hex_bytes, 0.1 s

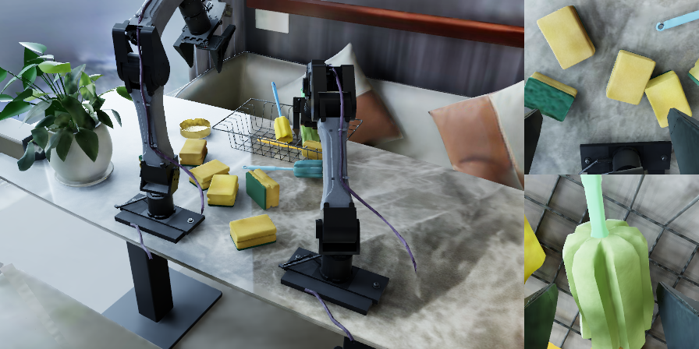R 141 710 1405, -6 77 63, 100 7 0, 68. L -150 451 1300, 25 89 38, 86 -2 -51, 87. Camera 757, 0 52 85, 100 0 0

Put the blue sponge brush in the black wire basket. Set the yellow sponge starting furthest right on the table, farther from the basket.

7EB80A79B7F37B0811387800800800800800800000
